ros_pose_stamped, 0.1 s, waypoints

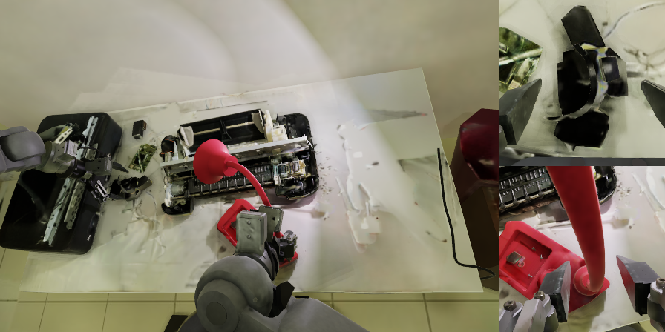R 296 -102 165, 47 -1 -88, -1 -100 0, 44. L 436 391 37, 7 -33 -94, -98 -19 0, 88. Camera 146 -221 857, 39 26 -89, 11 -97 -23
right_pose: {position: {x: 0.2959, y: -0.1019, z: 0.1652}, orientation: {x: 0.970, y: -0.007, z: 0.243, w: 0.004}}
right_gripper: {position: 0.0441}
left_pose: {position: {x: 0.4363, y: 0.3911, z: 0.0374}, orientation: {x: 0.761, y: -0.627, z: 0.131, w: 0.108}}
left_gripper: {position: 0.0878}

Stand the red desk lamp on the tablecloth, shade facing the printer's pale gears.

right_pose: {position: {x: 0.2960, y: -0.1015, z: 0.1658}, orientation: {x: 0.971, y: -0.012, z: 0.240, w: 0.007}}
right_gripper: {position: 0.0451}
left_pose: {position: {x: 0.4180, y: 0.3947, z: 0.0886}, orientation: {x: 0.801, y: -0.569, z: 0.156, w: 0.099}}
left_gripper: {position: 0.0756}
